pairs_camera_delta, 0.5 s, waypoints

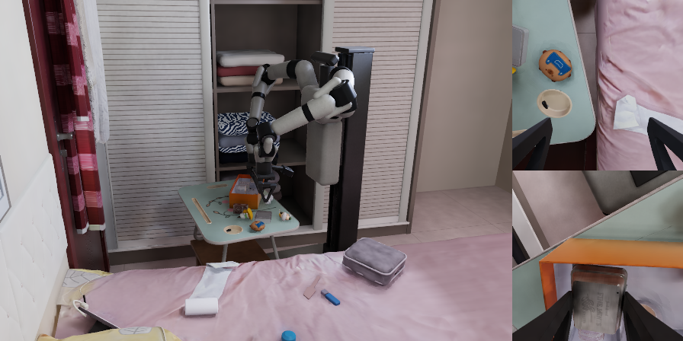R 1 35 2174, 9 89 44, -14 45 -88, 40. L 27 91 1699, -1 94 34, 21 33 -92, 79. Camera 851, 0 -94 -34

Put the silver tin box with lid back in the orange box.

R: position x=+0 y=+23 z=+10 rotation rx=+0.5 ry=-0.5 rz=+0.5 grip=-40 | L: position x=+0 y=+0 z=+0 rotation rx=+0.0 ry=-0.1 rz=+0.0 grip=+1
